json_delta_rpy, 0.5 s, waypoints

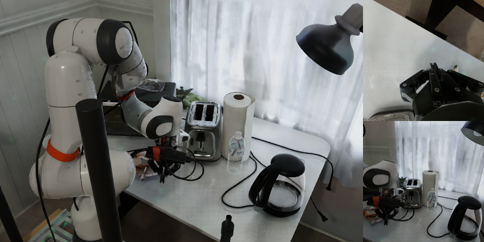R 372 17 45, -17 4 -98, -37 92 10, 7. Camera -408 -518 923, 73 42 -54, 50 -87 0

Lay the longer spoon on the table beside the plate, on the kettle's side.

{"arm": {"position": {"x": 10.5, "y": -7.5, "z": -26.7}, "rotation": {"roll": -1.7, "pitch": -0.2, "yaw": 1.9}, "grip": 0.00}}
